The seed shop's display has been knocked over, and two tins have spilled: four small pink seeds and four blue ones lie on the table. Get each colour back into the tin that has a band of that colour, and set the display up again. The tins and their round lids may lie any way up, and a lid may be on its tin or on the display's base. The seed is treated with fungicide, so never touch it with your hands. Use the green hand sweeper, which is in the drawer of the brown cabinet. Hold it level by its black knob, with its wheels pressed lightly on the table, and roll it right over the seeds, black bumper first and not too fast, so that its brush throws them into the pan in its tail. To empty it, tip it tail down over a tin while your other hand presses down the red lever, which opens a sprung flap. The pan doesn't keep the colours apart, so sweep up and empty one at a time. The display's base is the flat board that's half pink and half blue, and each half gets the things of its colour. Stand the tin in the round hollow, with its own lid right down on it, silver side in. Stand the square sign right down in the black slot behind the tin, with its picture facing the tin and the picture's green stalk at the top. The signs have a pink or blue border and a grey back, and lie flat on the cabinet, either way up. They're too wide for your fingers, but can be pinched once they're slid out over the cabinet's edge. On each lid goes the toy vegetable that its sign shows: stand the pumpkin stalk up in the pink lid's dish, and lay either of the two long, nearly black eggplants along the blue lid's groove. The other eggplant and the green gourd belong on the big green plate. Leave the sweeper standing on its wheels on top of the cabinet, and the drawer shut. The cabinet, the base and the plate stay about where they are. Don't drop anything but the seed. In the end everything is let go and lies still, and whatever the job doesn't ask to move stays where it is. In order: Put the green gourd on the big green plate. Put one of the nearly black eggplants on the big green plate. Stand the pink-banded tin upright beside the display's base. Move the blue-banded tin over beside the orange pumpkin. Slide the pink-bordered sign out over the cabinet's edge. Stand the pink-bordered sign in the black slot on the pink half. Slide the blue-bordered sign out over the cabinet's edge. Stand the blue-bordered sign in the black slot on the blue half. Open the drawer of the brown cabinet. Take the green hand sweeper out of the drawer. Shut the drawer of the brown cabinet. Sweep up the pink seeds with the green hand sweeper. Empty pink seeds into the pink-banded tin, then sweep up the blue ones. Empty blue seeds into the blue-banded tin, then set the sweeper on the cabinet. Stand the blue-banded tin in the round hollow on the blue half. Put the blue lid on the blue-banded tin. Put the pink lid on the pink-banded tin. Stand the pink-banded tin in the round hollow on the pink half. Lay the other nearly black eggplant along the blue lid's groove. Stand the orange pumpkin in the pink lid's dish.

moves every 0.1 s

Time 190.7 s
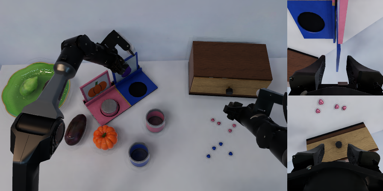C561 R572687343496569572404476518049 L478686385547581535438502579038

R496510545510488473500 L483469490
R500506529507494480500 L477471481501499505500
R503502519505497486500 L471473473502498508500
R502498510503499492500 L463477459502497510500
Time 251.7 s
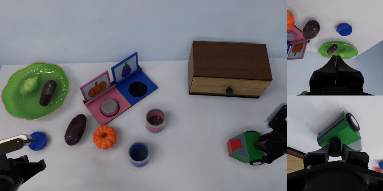C561 R587698319463586535429498429024 L420670295490576564404509474000

R496485499497499502490
R494481498498498502490
R493482499500497502490
R494485501501497502490
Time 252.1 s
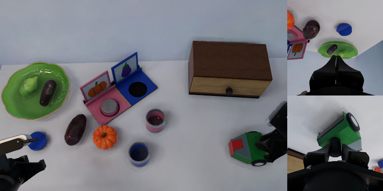C561 R587696318463587531429495430024 L420670295490576564404509474000

R494488501501498502490
R495489501502498502490
R495490501502498501490
R495490501502497501490
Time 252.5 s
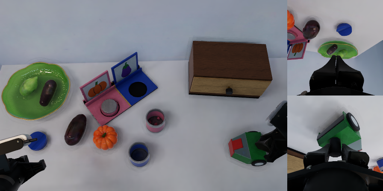C561 R586695318462587531430495429024 L420670295490576564404509474000

R491490503502494501490
R487491503502491500490
R473489505502481498490
R462486506503472496490
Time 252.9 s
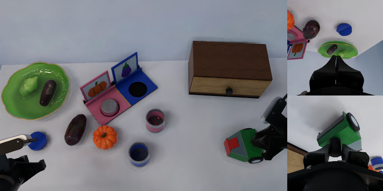C561 R580692320458587528440496420024 L420670295490576564404509474000

R449481507505463495490
R443478506506459494490
R438476506508457494490
R437475505509457494490
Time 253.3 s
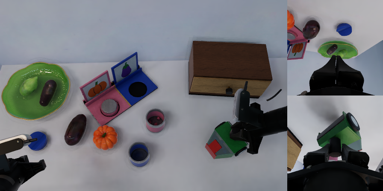C561 R560684322454588513482505402024 L420670295490576564404509474000

R434474505511457494490
R432474504511457493490
R430475504512459493490 L507502501501500496500
R429476503513460494490 L514505502502501493500
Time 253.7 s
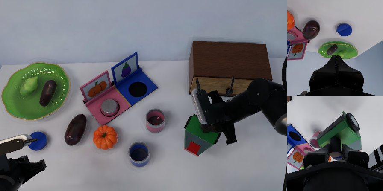C561 R535674323456590503531519407024 L420671295490577564404510474000

R427479503513464495490 L532512504503501483500
R426481503514466495490 L548517506504500474500
R425487503514470496490 L563521505503498464500
R424491503515473496490 L571523504501497458500
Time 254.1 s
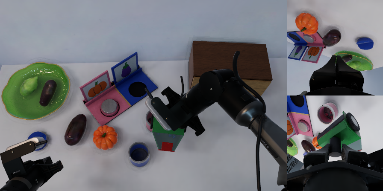C561 R509667322459591500565529430024 L436678297513575565410536477000

R430498504514478497490 L574522500497494455500
R437503504514481497490 L574519498494492454500
R457504501515488498490 L573516494491489455500
R473502500518493500490 L571513492488487456500
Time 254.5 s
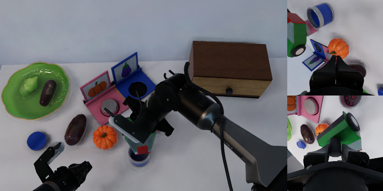C561 R490669318463593503580534451024 L463687295544565561439572467000

R487498494526498504490 L567509491488485460500
R496495488532500506490 L564505492489483463500
R498492486535501508490 L558500497493481466500
R497491487534500509490 L553495501497480468500
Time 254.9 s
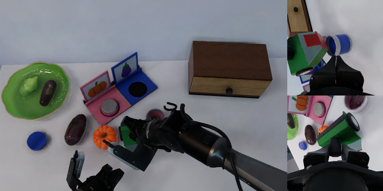C561 R490671311461587529580548464024 L484691292556554563475583451000

R495491492527500509490 L544490506501481472500
R494490495521499508490 L537485509504482475500
R493489499514498508490 L525487508504486481500
R492488500510498507490 L516490506504490486500
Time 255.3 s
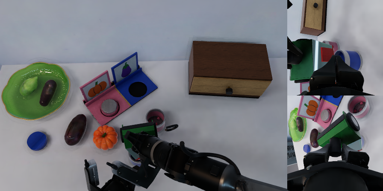C561 R491671308459579546578557473024 L496689295554539574504588452000

R491489501507497506490 L508493504502494492500
R491490501505497505490 L505494502501497495500
R491490500504497505490 L504495501501499497500
R492490501504497505490 L503495500
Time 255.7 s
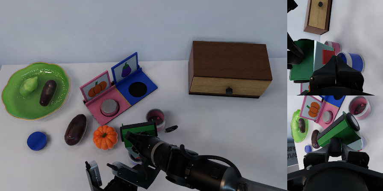C561 R491671308458577548577558474024 L497688296553536577508588453000

R492491501504497505490 L503495500
R493492501503497504490 L503495500
R495495500502498502490 L502496500
R498498500 L501497500
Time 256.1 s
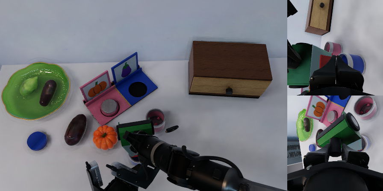C561 R489669308454574549575562477024 L497687296554535577509588454000

hold
hold
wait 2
R501501500 L499500505
R502503500499500501490 L499500509
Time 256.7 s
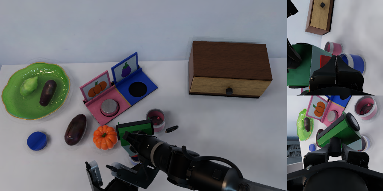C561 R489669308454574549575562478024 L497687296553534577510588454000

R502505500498499502490 L498500514
R502505499 L499500516
R502504501 L499500514
R502502501 L500500512
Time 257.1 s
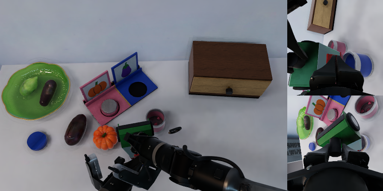C561 R489670308452574548575562479024 L496687301553533578511588455000

L499500512
L499499512
L499500510
L499500509
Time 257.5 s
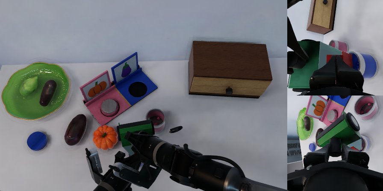C561 R490670308452574548575563479024 L497686304554534577510588454000

L498500507
R500501498 L497501505
R499501498 L497501504
R499501498 L496501505
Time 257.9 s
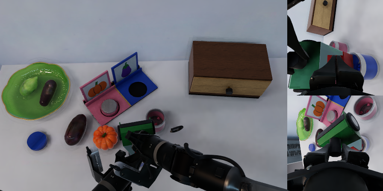C561 R490670309452574548575563478024 L497686305555534576509588454000

R499501498 L496501505
L496501505
R499500498 L496501504
R499500498 L496501504
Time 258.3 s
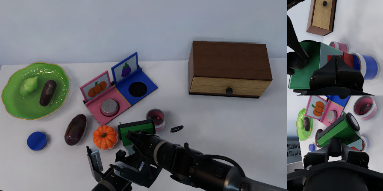C561 R490670309453574548575562478024 L497686305556534576509588454000

R499500498 L496501504
R499500498 L496501503
R499500498 L496501503
R499500498 L496500503
R499500498 L496500503
L496501503
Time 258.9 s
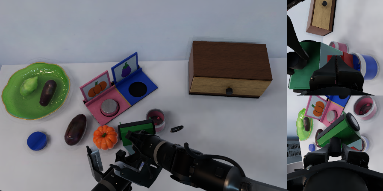C561 R490670309453574548575563478024 L497686305556535575509588453000

L497501503
L497500503
L497500503
L497501503
L497501503
L498502497
R499499499 L499504491
L500506481
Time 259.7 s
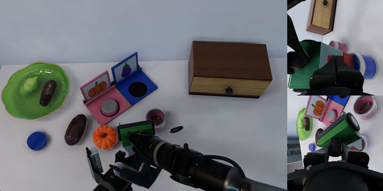C561 R490670308452574547575563478024 L497686304554534577511588453000

L502509472
R502498503 L502509473
R504497506 L502508476501503502500
R504496506 L502506484501503502500
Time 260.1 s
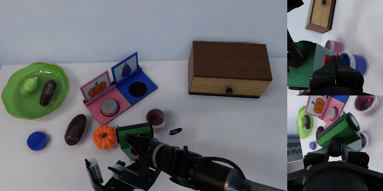C561 R489670306451574546574563477024 L497688298552534578513587453000

R503496505 L502504489501504502500
R502489505 L504503490501504502500
R502481505 L504503490501505502500
R502479505 L504503491501505502500
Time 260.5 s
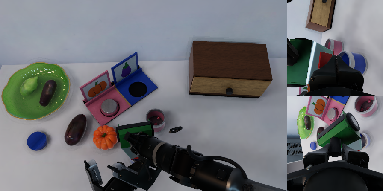C561 R489667306452574546574563477024 L496688298551534579514587453000

R502481504 L505502491501505502500
R502489505 L499503491499506503500
R502494505 L494503492497507505500
R502497505 L479504492493509509500
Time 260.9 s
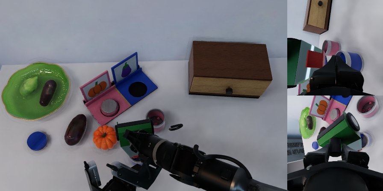C561 R489664306452574546574563477024 L495689296554537575508587451000

R502497505 L468504491490512512500
R502497505 L455502494489511515500
R501497505 L449501497490510517500
R505497508500504501490 L443496502494506519500
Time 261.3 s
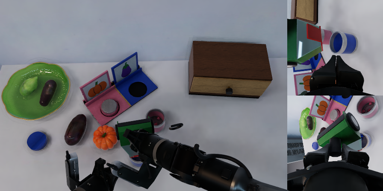C561 R490663307452574547574563477024 L479688296553553566493580441000

R509497511498507502490 L439493505498503521500
R520495519493517505490 L434488505500500525500
R528492525489525507490 L431482506501498527500
R537491531486533511490 L428476504501495530500
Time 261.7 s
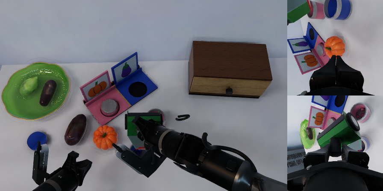C561 R496661314458576550565564459024 L457684298536565566476575439000

R542491534484537513490 L426474502500493531500
R545492535484540515490 L427473498498490530500
R545492535485541516490 L431472495497489528500
R545493535486541517490 L442475493497490523500
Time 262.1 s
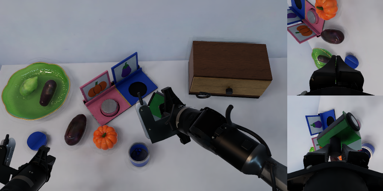C561 R511657328469578554528562427024 L433676298506573568462565434000

R546495535487541517490 L451478493497491519500
R546497535487541517490 L467483493497494513500
R547499535487541518490 L477487494498496509500
R547499535489541519490 L487491496499498505500
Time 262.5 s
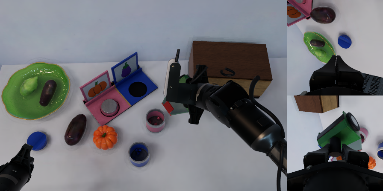C561 R527653341479580556479553418024 L422672296491575565459557428000

R548499535490541519490 L493493497500499503500
R549499535492541520490 L498495498
R550499536493541521490 L499495499
R553499537495542521490 L498495499
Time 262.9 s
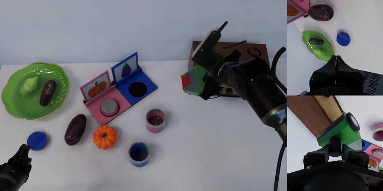C561 R545651354489581558434537435024 L421671296490576565459556428000

R555500537495542521490 L499495499
R559502539497542521490 L499496499
R562504540497542521490 L500497499
R563508539498540520490
